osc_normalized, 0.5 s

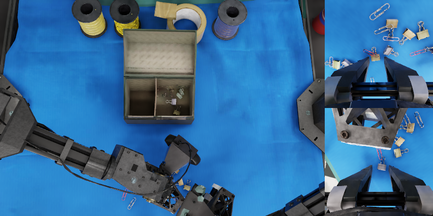R -238 -80 22, 22 40 -89, 86 -51 -1, 27. L -182 17 15, -1 1 -100, -63 -78 -1, 27. Camera -159 11 781, 23 -2 -97, 1 -100 2

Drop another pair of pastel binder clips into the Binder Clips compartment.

[-0.002, -0.002, -0.003, 0.000, 0.000, 0.000, 0.08, -0.001, 0.006, -0.002, 0.000, 0.000, 0.000, 0.09]
